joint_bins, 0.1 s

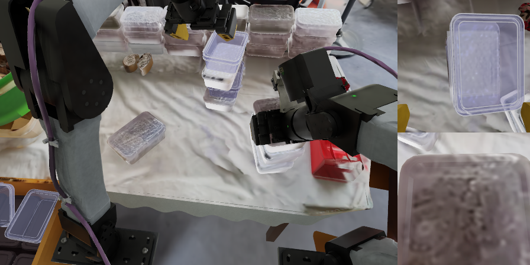R joints 28 63 40 -34 8 11, 260 -119 120, 55 13 -82, 25 -97 1, 83. L joints -20 113 118 -71 6 -9, 427 58 227, 34 -24 -91, -23 -96 17, 93. Camera -85 -8 566, 57 12 -81, 12 -99 -5

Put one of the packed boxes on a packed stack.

128 128 126 130 128 128 170 127 130 131 128 128 127 255
